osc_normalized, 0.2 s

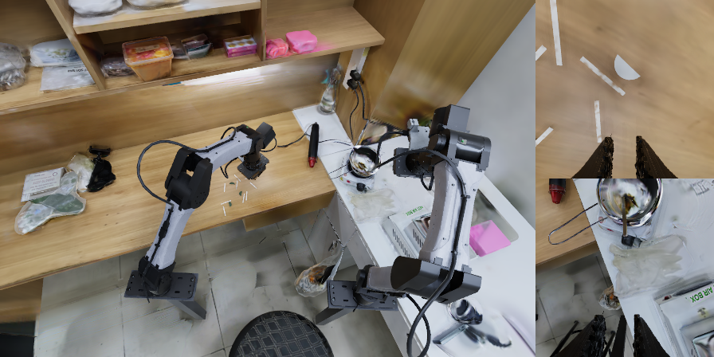R 271 -355 322, 47 1 -88, -2 -100 -3, 20. L 404 48 47, 10 -5 -99, 72 -68 11, 17. Camera -176 -2 917, 55 0 -84, 4 -100 3

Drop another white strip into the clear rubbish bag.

[0.000, 0.000, 0.000, 0.000, 0.000, 0.000, 0.58, 0.002, 0.003, 0.000, 0.007, -0.001, 0.010, 0.65]
